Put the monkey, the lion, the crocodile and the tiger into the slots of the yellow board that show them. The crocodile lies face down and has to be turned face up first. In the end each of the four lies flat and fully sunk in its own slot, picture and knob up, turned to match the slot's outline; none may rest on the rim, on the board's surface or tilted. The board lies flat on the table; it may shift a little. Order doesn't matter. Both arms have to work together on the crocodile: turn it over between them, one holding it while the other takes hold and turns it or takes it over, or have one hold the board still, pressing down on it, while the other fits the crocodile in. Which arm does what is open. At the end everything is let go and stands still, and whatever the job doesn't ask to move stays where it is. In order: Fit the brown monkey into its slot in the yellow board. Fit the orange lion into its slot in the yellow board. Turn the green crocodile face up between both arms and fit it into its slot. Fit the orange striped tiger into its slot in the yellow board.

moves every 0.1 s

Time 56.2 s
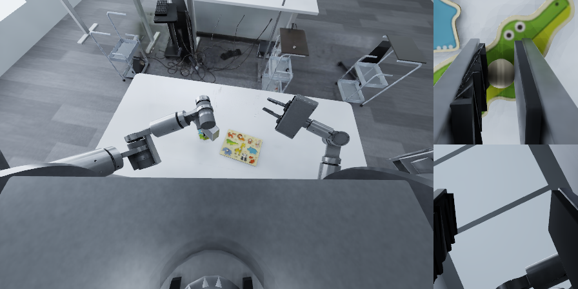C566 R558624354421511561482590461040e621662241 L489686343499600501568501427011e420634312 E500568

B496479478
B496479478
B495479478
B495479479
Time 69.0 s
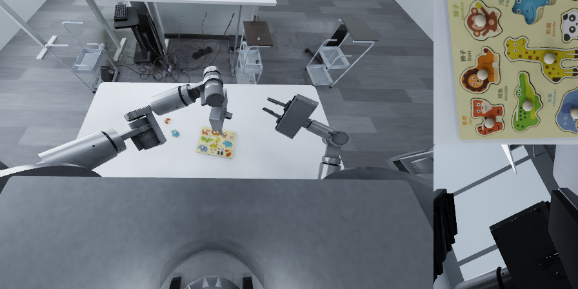C566 R558624354421511561482590461040e621662241 L512658345517598497481500402096e428613326 E500568

L499500502
hold
hold
hold
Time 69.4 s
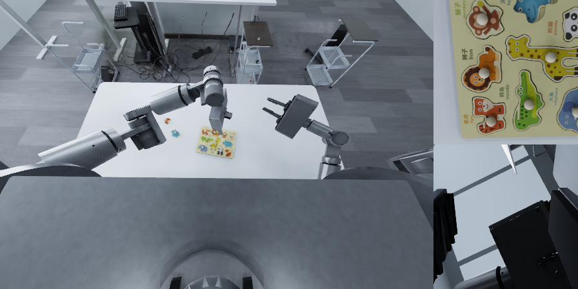C566 R558624354421511561482590461040e621662241 L512658345517598497481500402096e428613326 E500568

hold
hold
hold
hold
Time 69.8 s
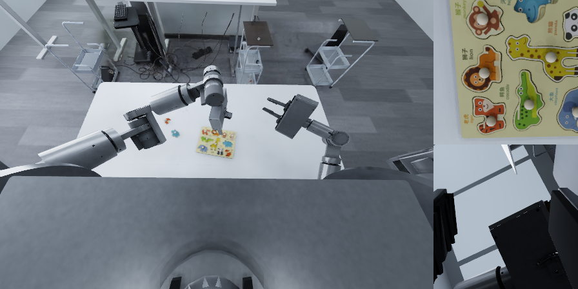C566 R558624354421511561482590461040e621662241 L512658345517598497481500402096e428613326 E500568

hold
hold
hold
hold
